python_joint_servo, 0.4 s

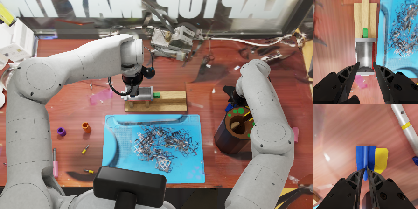R joints -13 -63 -22 -35 157 51 -43, 546 -295 20, 3 2 -100, -40 -91 -3, 11. L joints -10 -70 39 -69 -56 42 -48, 501 110 117, 1 -3 -100, -98 -19 0, 42. Camera 0 -62 1121, 41 7 -91, 17 -98 0
right.servo_j([-0.230, -1.099, -0.391, -0.614, 2.748, 0.885, -0.745])
right.gripper.move(0.011)
left.servo_j([-0.172, -1.226, 0.678, -1.199, -0.980, 0.726, -0.840])
left.gripper.move(0.042)

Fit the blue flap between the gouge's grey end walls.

right.servo_j([-0.129, -1.007, -0.375, -0.787, 2.839, 0.860, -0.889])
right.gripper.move(0.000)
